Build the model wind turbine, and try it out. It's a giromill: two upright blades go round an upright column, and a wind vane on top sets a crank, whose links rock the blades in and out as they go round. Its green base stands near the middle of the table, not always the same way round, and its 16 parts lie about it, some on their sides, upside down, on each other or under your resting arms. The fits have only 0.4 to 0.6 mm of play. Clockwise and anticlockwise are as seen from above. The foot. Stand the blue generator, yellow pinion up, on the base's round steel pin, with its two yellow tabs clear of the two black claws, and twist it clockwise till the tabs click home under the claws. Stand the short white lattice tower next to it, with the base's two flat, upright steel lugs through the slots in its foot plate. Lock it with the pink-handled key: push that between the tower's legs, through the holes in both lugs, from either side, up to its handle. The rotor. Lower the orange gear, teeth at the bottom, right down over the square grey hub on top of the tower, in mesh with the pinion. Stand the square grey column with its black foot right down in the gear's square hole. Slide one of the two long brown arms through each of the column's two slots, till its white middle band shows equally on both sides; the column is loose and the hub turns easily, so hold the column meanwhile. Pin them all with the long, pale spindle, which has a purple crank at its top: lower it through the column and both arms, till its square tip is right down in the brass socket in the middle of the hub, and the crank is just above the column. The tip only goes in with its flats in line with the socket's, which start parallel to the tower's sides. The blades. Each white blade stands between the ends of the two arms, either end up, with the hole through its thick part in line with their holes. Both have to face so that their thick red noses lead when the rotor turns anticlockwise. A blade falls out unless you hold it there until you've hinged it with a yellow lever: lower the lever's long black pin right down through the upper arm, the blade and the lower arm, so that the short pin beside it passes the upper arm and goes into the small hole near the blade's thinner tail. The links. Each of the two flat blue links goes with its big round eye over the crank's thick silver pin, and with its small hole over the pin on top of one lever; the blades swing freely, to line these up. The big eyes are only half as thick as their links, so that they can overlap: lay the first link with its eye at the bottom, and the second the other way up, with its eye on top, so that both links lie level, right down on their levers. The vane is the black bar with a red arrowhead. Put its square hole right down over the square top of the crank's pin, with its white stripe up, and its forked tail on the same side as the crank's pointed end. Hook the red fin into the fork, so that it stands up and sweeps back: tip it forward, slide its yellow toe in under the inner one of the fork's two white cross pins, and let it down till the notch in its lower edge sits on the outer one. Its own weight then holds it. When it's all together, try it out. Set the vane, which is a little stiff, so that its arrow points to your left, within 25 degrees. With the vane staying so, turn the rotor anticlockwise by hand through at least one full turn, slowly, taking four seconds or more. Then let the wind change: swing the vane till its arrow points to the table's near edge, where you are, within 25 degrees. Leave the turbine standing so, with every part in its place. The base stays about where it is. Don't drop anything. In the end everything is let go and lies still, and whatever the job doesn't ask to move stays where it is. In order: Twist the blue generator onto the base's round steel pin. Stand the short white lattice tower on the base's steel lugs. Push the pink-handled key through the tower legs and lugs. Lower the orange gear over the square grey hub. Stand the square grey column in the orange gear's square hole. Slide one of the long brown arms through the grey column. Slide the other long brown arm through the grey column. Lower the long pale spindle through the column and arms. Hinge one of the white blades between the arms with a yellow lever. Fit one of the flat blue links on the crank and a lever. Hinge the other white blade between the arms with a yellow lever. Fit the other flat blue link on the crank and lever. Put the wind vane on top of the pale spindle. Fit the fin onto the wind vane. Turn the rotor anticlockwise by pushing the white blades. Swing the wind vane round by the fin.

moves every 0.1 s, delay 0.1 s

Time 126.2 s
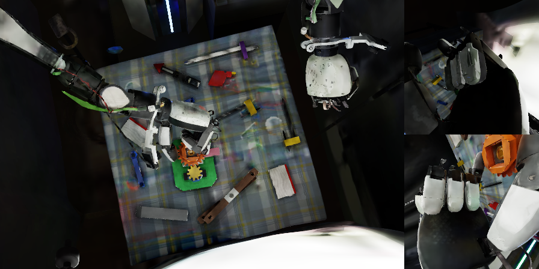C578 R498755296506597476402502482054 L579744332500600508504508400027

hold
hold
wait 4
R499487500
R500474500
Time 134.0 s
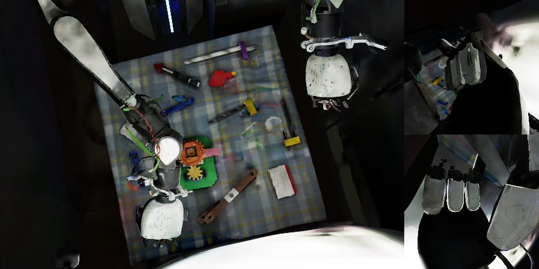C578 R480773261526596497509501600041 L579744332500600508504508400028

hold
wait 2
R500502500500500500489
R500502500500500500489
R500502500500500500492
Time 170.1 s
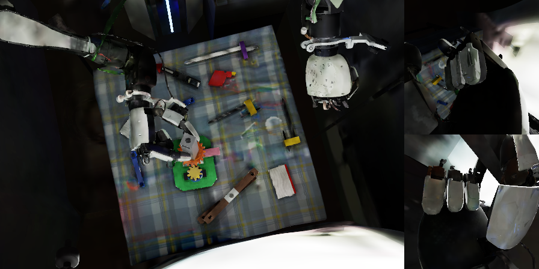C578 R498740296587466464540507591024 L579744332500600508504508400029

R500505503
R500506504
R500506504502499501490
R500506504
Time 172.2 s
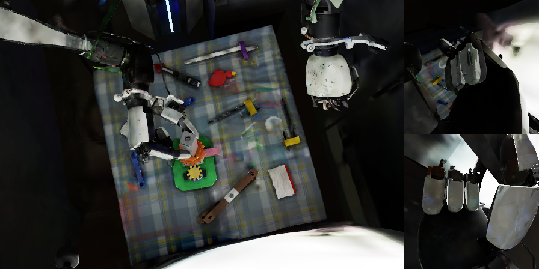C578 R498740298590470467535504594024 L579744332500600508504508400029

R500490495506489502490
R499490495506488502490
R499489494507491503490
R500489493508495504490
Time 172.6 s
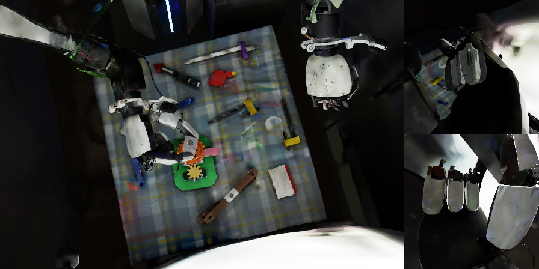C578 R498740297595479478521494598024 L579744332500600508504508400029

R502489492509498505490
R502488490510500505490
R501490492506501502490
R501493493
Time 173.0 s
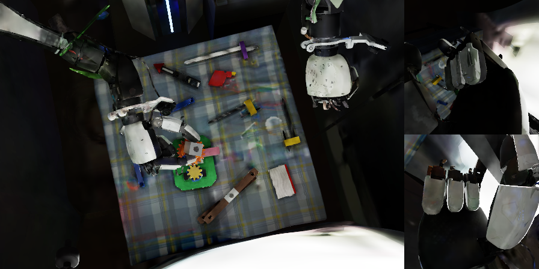C578 R499740296597491479519483597024 L579744332500600508504508400029

R500493493498502498490
R500492494497501498490
R500492495497501499490
R500492495497502499490
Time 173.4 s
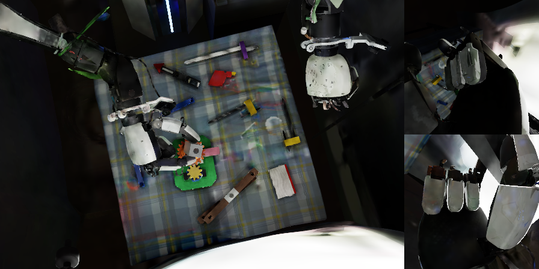C578 R499740296597491479519481596024 L579744332500600508504508400029

R500492495497502499490
R499492494497502499490
R499493495
R499494496
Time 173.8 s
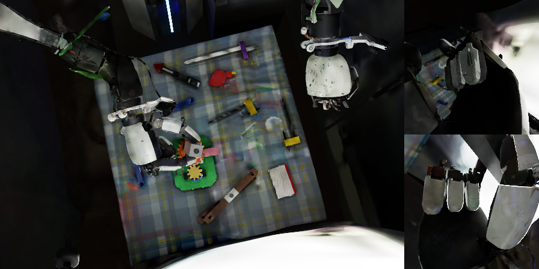C578 R499740295597491479520482596024 L579744332500600508504508400029

R499495497
R500497498
R500498499
R500498499
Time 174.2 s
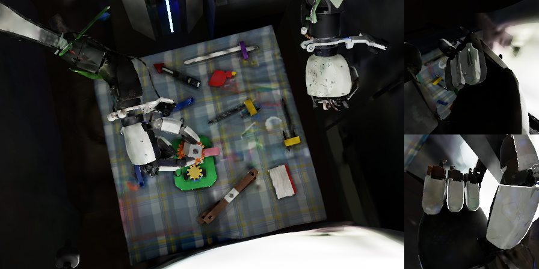C578 R499740295597491478520483596024 L579744332500600508504508400029

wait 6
R501501499
R501501499500499499490
R501501498
R500502498
R500503498
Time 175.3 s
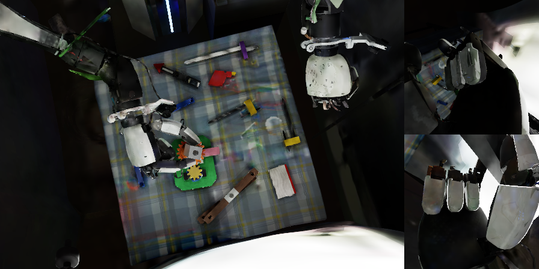C578 R499739294597489478520483597024 L579744332500600508504508400029

R501503499
R501503499
R501503499
R501502498
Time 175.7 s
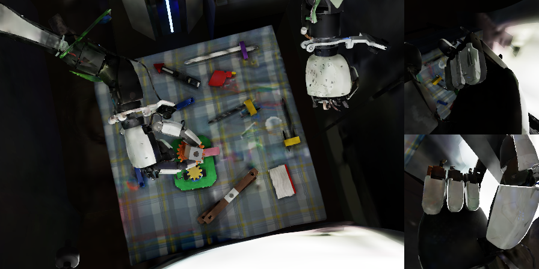C578 R500739293597489478520483597024 L579744332500600508504508400029

R501502499
R500502499
R499501498
R499501498
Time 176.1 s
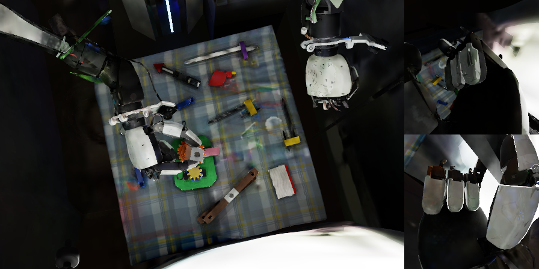C578 R500740293597489479519483597024 L579744332500600508504508400029

R499501498
R499501499
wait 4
R499501500498501499490
R499501501497501498490
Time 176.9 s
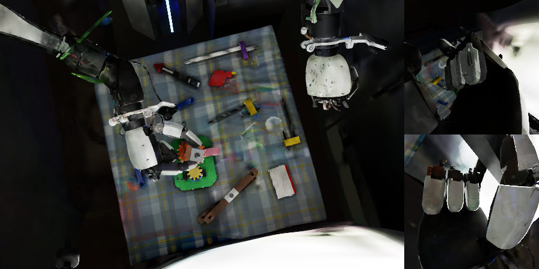C578 R500739293597488479519483597024 L579744332500600508504508400029

R499501502497501499490
R499501503497500499490
R500501504497500498490
R501501504498500498490
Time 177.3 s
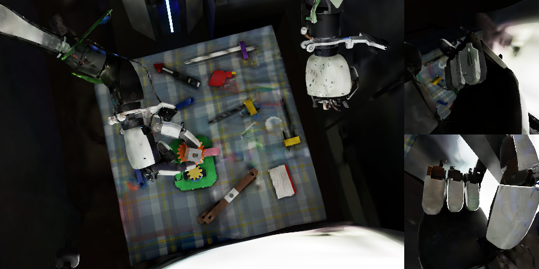C578 R499739292596485477521487597024 L579744332500600508504508400029

R501501505498500498490
R501501505497499498490
R501501505497499498490
R501502505497499498490
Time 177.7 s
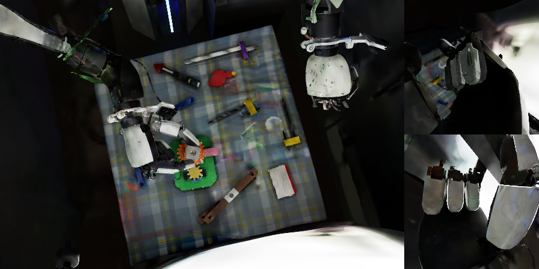C578 R499739293596482478521490597024 L579744332500600508504508400029

R501502504498500498490
R501502504498500498490
R500502505497499498490
R500503505497499498490
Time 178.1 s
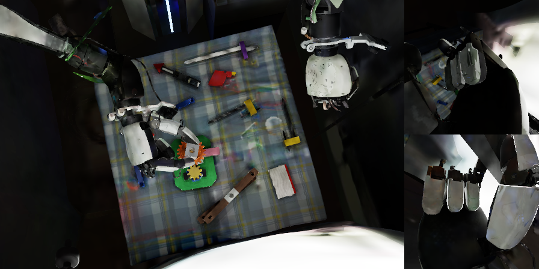C578 R499739294595478479520493598024 L579744332500600508504508400029

R500504505497499498490
R500504504497499498490
R500505504
R501506505498499499490
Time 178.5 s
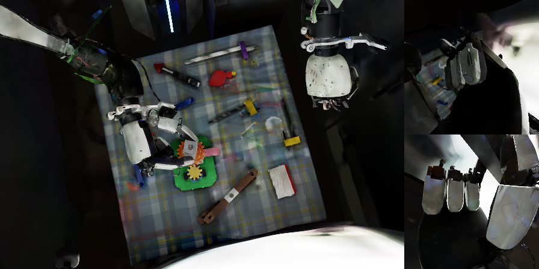C578 R498740295595475480520497598024 L579744332500600508504508400029

R501506505
R501507505498500499490
R501506504
R501506504
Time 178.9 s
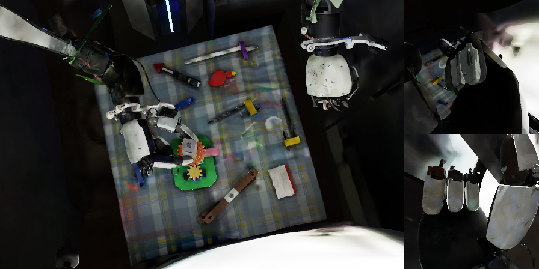C578 R498740295594472480521501598024 L579744332500600508504508400029

R501506504
R501506504
R501506504
R501505503
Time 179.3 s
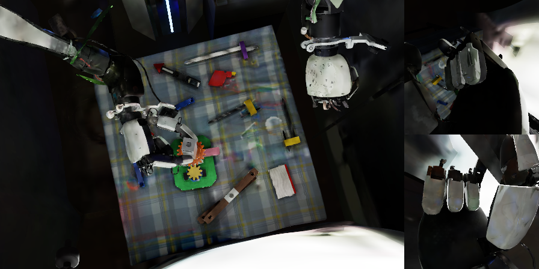C578 R498740295594471480521501598024 L579744332500600508504508400029

R501505503
R501505503
R501504503
R501504502
R501504501
R501502501
R501500501
R501499500
R501498500
R501497499
R500496499500500499490
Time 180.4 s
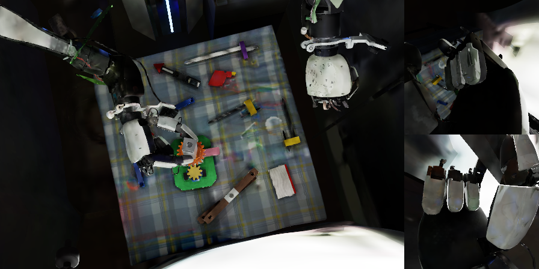C578 R498740295594472480521501598024 L579744332500600508504508400029

R500495499
R500493499
R501492498
R501491498498500499490
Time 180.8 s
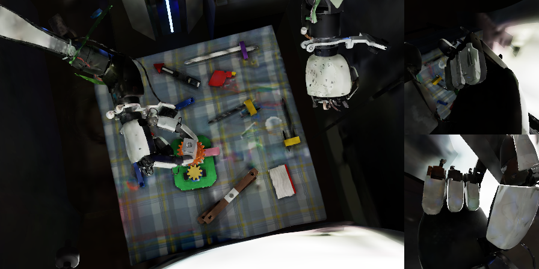C578 R498740295594473480520500598024 L579744332500600508504508400029

R501491498498499498490
R500490499498498498490
R500490499498498499490
R499489498497498499490
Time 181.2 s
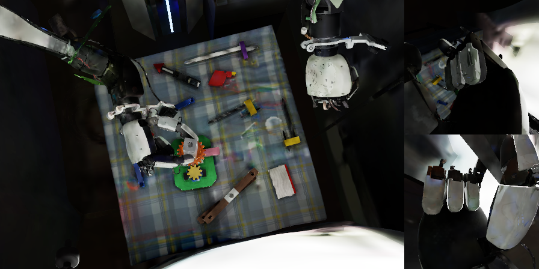C578 R498740296595473482518499598024 L579744332500600508504508400029

R499489498497499498490
R499489498497500498490
R499487498497501497490
R499486498497501497490
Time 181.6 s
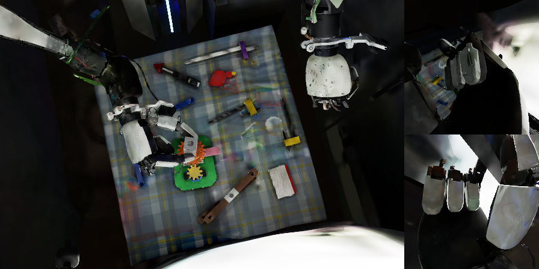C578 R498741297595474484516498599024 L579744332500600508504508400029

R499486498496501497490
R500488497496501497490
R500488497496501497490
R499487496496501498490
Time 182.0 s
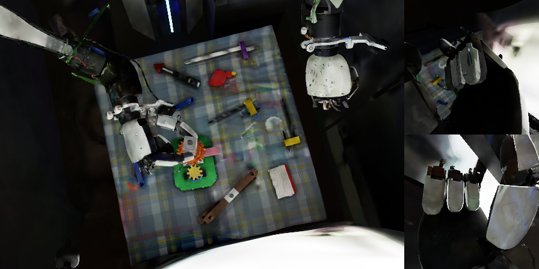C578 R498741297595474484516498599024 L579744332500600508504508400029

R500487496496501498490
R500487496497501497490
R500487496497501497490
R499490497497501498490
R500493498
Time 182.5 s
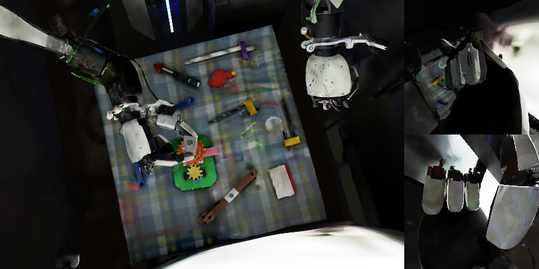C578 R498740297595473484516499599024 L579744332500600508504508400029

R500495499
R500497499
R500498499
hold
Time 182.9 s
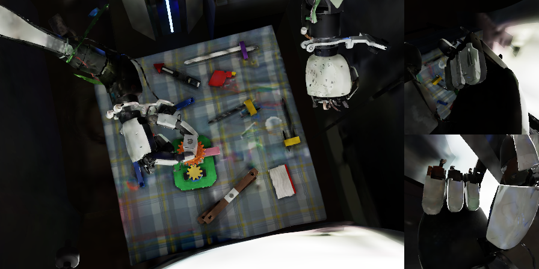C578 R498739297595472484516500599024 L579744332500600508504508400029

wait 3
R499501499
R499501499
R499501499
R498502498
R498502498
R499503498
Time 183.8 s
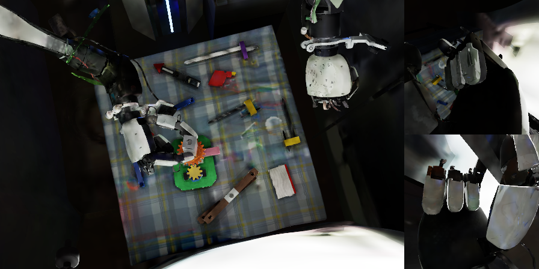C578 R498739296595472484517500599024 L579744332500600508504508400029

R500503499
R500503500
R500503501
R499503501
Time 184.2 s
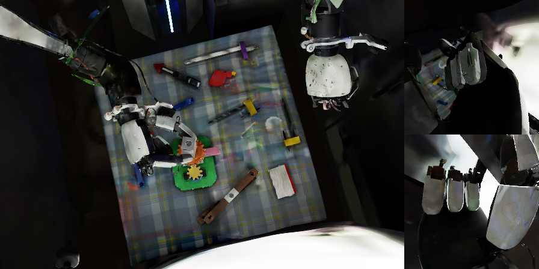C578 R498739296595472484517500599024 L579744332500600508504508400029

R499503500501499501490
R499503500
R500503500
R501504501
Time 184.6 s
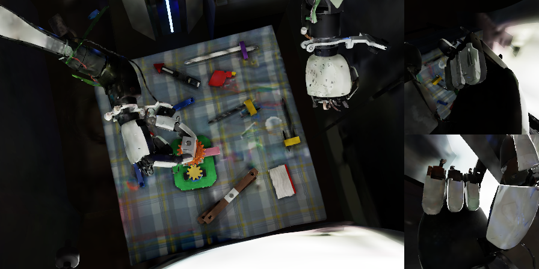C578 R498740296595472484516500599024 L579744332500600508504508400029

R500505501
R499505500
R500505500
R500504500
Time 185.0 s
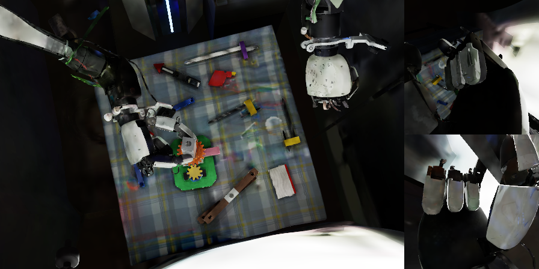C578 R498740296595472484516501599024 L579744332500600508504508400029

R500504500
R500505501
R500505501
R500505501
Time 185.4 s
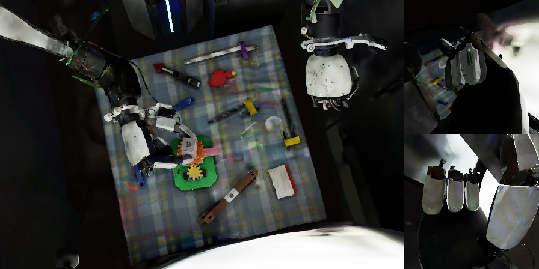C578 R498740295595472485516501599024 L579744332500600508504508400029

R500504501
R500504501
R500504501
R500504501
R500503501
R500503501
